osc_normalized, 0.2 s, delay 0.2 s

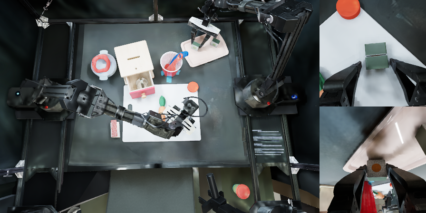R 273 -205 27, -38 20 -90, -53 -85 3, 37. L -82 -127 25, 45 -41 -79, -67 -74 0, 56. Camera -240 -2 888, 22 -1 -98, -2 -100 1

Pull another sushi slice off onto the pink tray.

[-0.003, -0.003, 0.001, 0.000, 0.000, 0.000, 0.37, 0.001, -0.002, 0.003, 0.000, 0.000, 0.000, -0.77]
